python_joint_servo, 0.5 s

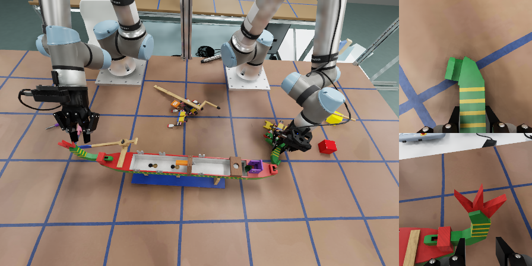R joints 74 -88 139 -186 -78 -6, 552 -339 190, 70 0 -71, -7 -100 -7, 37. L joints -62 -108 -127 -30 79 55, 505 429 21, 15 -14 -98, -47 -88 6, 29. Camera 816 17 706, -50 7 -86, 2 100 6
right.servo_j([1.287, -1.531, 2.422, -3.242, -1.361, -0.104])
right.gripper.move(0.037)
left.servo_j([-1.088, -1.884, -2.221, -0.532, 1.372, 0.961])
left.gripper.move(0.029)

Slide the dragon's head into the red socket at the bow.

left.servo_j([-1.086, -1.806, -2.199, -0.637, 1.370, 0.965])
left.gripper.move(0.000)
